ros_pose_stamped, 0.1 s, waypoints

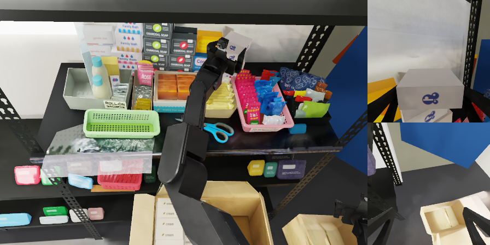R 611 -266 -249, 83 -9 -55, -2 -99 13, 99. L 857 333 203, 92 -34 20, -34 -94 -1, 83. Base. Camera 70 363 726, 62 9 -78, 22 -97 6
right_pose: {position: {x: 0.6106, y: -0.2659, z: -0.2485}, orientation: {x: 0.879, y: 0.022, z: 0.473, w: 0.062}}
right_gripper: {position: 0.0993}
left_pose: {position: {x: 0.8575, y: 0.3334, z: 0.2031}, orientation: {x: 0.621, y: -0.112, z: 0.764, w: 0.132}}
left_gripper: {position: 0.0832}
base: {forward: 0.0000, left: 0.0000, turn_left: 0.000}

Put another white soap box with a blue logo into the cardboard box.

right_pose: {position: {x: 0.6104, y: -0.2657, z: -0.2490}, orientation: {x: 0.877, y: 0.023, z: 0.477, w: 0.062}}
left_pose: {position: {x: 0.8578, y: 0.3341, z: 0.2023}, orientation: {x: 0.624, y: -0.111, z: 0.762, w: 0.133}}
left_gripper: {position: 0.0423}
base: {forward: -0.0184, left: -0.0028, turn_left: 0.000}
